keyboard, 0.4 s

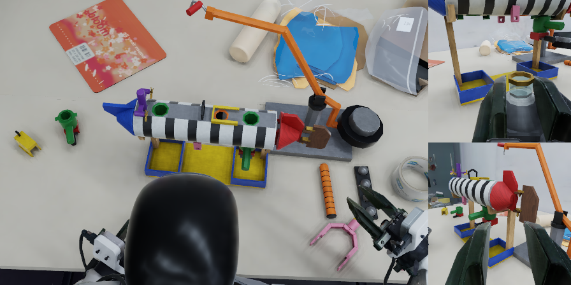R 236 703 301, -68 -21 70, 72 -1 70, 27. L -119 796 302, 56 -15 82, 82 0 -57, 21. Camera 893, 0 87 50, 100 0 0

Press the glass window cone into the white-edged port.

L> f2 z13
